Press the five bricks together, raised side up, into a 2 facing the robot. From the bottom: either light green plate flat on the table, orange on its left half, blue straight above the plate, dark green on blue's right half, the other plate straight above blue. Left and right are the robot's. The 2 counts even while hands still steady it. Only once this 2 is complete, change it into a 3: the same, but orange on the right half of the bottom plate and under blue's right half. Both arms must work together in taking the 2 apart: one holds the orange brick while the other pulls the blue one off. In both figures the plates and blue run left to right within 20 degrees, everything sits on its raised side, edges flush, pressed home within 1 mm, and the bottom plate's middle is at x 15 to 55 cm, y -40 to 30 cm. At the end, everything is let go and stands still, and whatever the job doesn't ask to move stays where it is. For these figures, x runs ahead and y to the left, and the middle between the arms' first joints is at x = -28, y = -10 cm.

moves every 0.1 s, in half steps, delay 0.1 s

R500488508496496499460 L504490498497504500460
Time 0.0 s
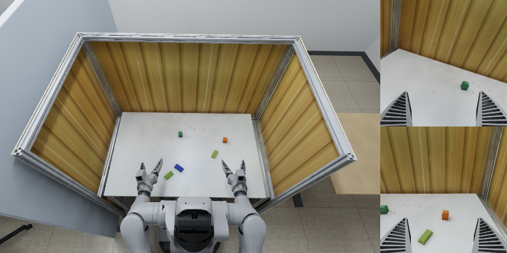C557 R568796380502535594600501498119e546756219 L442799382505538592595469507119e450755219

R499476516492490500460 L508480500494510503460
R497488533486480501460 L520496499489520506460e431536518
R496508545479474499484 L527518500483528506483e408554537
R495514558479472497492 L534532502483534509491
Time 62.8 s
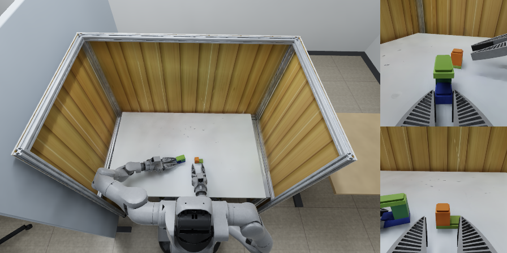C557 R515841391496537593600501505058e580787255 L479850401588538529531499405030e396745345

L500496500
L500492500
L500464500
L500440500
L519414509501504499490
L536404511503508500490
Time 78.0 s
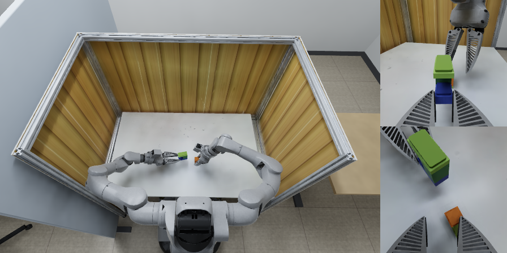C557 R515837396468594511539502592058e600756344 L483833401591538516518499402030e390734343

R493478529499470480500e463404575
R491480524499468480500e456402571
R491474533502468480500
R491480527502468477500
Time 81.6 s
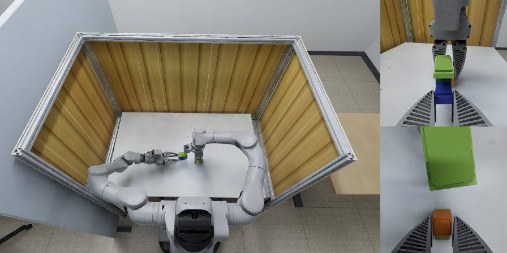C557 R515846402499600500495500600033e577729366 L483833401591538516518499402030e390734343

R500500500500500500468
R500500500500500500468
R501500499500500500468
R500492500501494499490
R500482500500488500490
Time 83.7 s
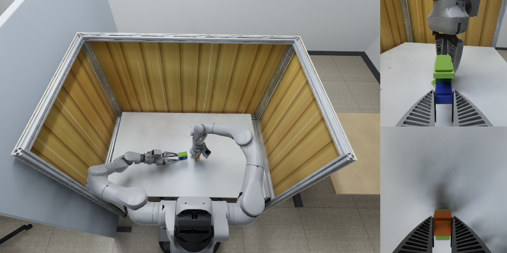C557 R515842404500600501440501420033e572719369 L483833401591538516518499402030e390734343

R501504490497392497490e496462502
R503506491497410497490e497466500
R498504490497440497490e497478500
R491504492499472501490
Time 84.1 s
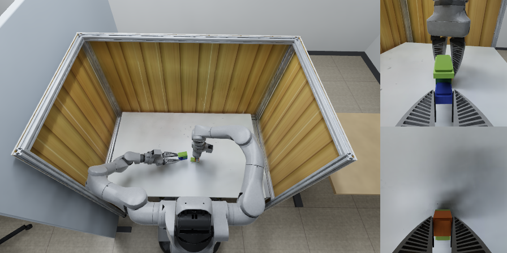C557 R516843403502600499496499400033e571715369 L483833401591538516518499402030e390734343

R494508500501486501490
R497510500501486501490
R494506500500490500490
R494506500
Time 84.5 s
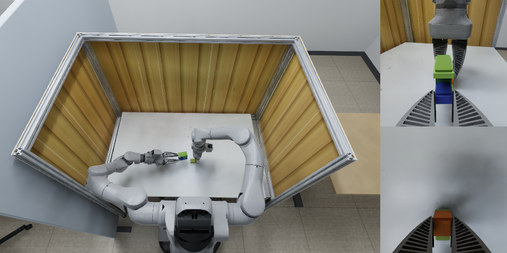C557 R515845403501600500503500400033e571714369 L483833401591538516518499402030e390734343

R496506504
R497506500
R497504500
R496504502
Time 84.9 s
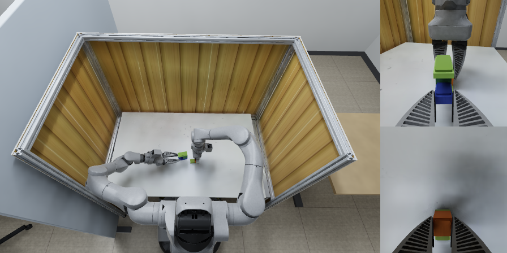C557 R515845403502600500504500400033e571714369 L483833401591538516518499402030e390734343

R496504502
R497502500
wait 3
R500500500501500501527
R500500500501500501526
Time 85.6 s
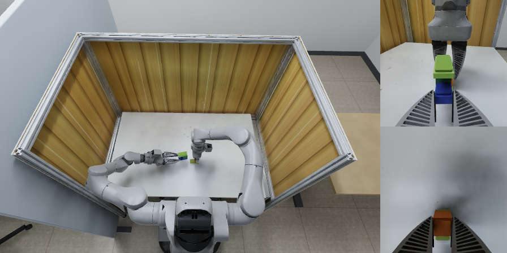C557 R515846403501600500505500400034e571714369 L483833401591538516518499402030e390734343

R499500499500500500525
R497500500500500500505
hold
hold
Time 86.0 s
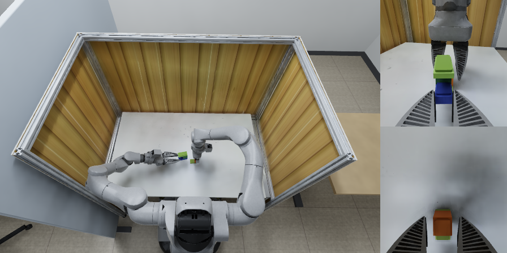C557 R515846403501600500505500400058e572713369 L483833401591538516518499402030e391735344

hold
R503474500 L524502501500504500490
R506448500 L547506502500510500490
R530442500500506500500 L564506505500512500490
R555452499500510500500 L570508504500514500490
R564458499500512500500 L565508503500514500490
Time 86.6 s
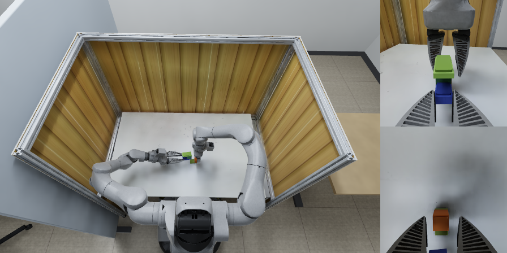C557 R520837402501600499502499400058e577708367 L493833402592537510510500401030e395736348

R569468499501512499500 L555508502500510500490
R575474499501512499500 L544508500499508501490e520516513
R578478496500512500500 L540508501499508501490e520516511
R548484501500508500500 L522514493
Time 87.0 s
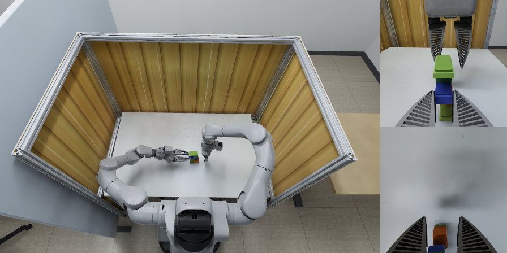C557 R534832400501600499494499400058e587703363 L503833404593537504504500400030e400738353

R544484503503508500500 L510512493
R550486500503508500500 L501506496
R554486498500508500500 L500504497
R543486501500506500500 L500504497
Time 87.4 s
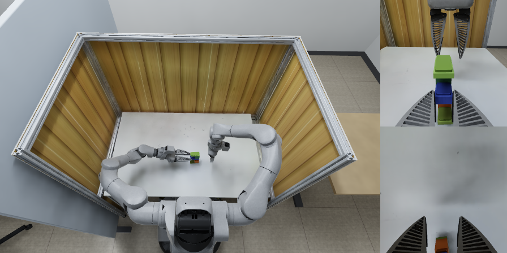C557 R543830400501600499489499401058e594700359 L504834403593538503503500400030e401739353

R528488502 L500504497
R523492502501504499500
R521492501
R523494499500504500500
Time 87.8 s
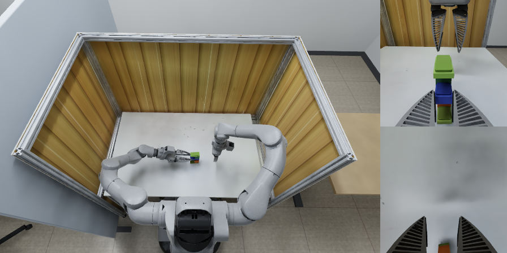C557 R547829400501600500487500401058e598699357 L504835403593538503503500400030e401739353

R520494499e518502489
R516494501
R511496500
R514496499501502499500
